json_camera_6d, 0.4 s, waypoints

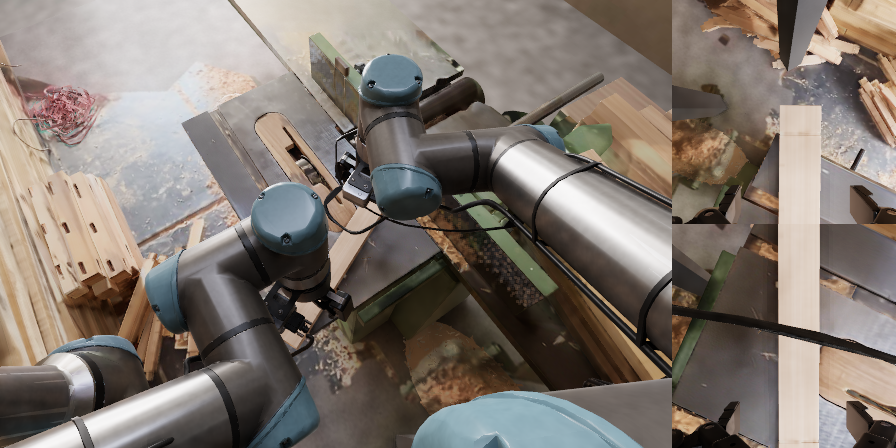R 70 -39 762, 1 43 90, -86 -46 23, 88. L -43 128 683, 1 44 90, -86 -45 23, 88. Camera 755, -1 -44 -90
{"right": {"position": [0.070, -0.039, 0.762], "rotation": [-0.516, 0.773, -0.368, -0.856, -0.462, 0.231], "gripper": 0.088}, "left": {"position": [-0.043, 0.128, 0.683], "rotation": [-0.509, 0.776, -0.372, -0.861, -0.454, 0.231], "gripper": 0.088}}

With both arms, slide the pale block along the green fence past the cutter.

{"right": {"position": [0.068, -0.026, 0.784], "rotation": [-0.519, 0.771, -0.370, -0.855, -0.464, 0.233], "gripper": 0.088}, "left": {"position": [-0.043, 0.141, 0.705], "rotation": [-0.514, 0.773, -0.373, -0.858, -0.458, 0.234], "gripper": 0.088}}
